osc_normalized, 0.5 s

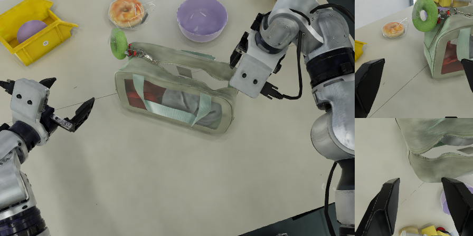R 387 -158 185, 15 12 -98, 69 70 19, 46. L 444 167 173, 68 -68 -28, -71 -70 -5, 82. Camera 99 62 695, 41 -12 -90, -29 -96 0

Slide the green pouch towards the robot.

[-0.017, 0.018, -0.015, -0.126, 0.004, 0.129, -0.11, 0.000, 0.000, 0.000, 0.000, 0.000, 0.000, -1.00]
